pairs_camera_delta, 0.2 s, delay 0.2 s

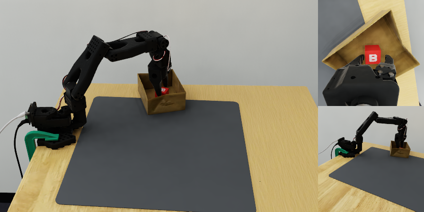R 7 -43 1083, 6 80 59, 37 -57 74, 39. Camera 602, 0 -83 -56

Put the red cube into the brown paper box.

position x=+2 y=-35 z=-61 rotation rx=+3.4 ry=+7.6 rz=-2.0 grip=+2
